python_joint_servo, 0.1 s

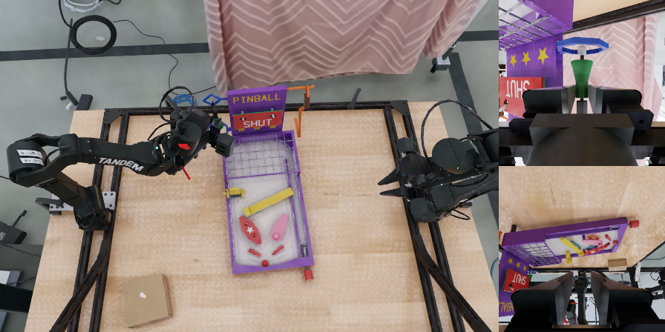R joints 8 29 48 -63 6 6, -6 -285 219, 0 72 -70, -100 1 1, 21. L joints 20 86 39 22 -37 -16, 232 116 160, 81 -48 -34, 51 86 0, 16. Camera -312 22 997, 43 1 -90, -2 -100 -2
right.servo_j([0.147, 0.514, 0.843, -1.104, 0.101, 0.106])
right.gripper.move(0.021)
left.servo_j([0.349, 1.501, 0.682, 0.389, -0.647, -0.278])
left.gripper.move(0.016)

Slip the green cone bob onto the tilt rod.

right.gripper.move(0.020)
left.servo_j([0.349, 1.509, 0.678, 0.399, -0.647, -0.278])
left.gripper.move(0.009)
